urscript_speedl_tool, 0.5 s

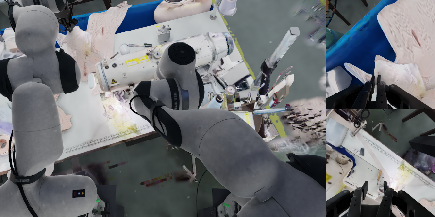R 2 926 431, -15 98 13, -60 1 -80, 40. L -415 1062 820, 0 100 0, 90 0 -43, 9. Camera 1139, 2 93 37, 100 -2 0

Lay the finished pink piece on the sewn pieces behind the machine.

speedl(in_tool([-0.036, 0.034, 0.194, 0.11, -0.17, 0.49]), a=5) # right
rq_move(140) # right
speedl(in_tool([0.014, -0.011, 0.013, 0.00, 0.00, 0.00]), a=5) # left
rq_move(255) # left
